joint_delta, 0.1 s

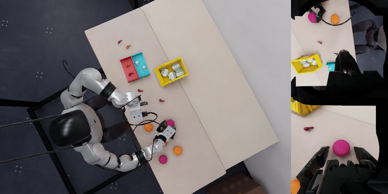R joints -35 -45 18 24 35 26 27, 390 -190 24, 69 39 -61, 49 -87 0, 67. L joints -140 35 -106 6 -72 46 -62, 257 -20 202, -1 -21 -98, -98 18 -2, 0. Camera 290 -60 1077, 3 8 -100, 92 -40 0

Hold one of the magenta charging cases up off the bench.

R480519511543485479508501
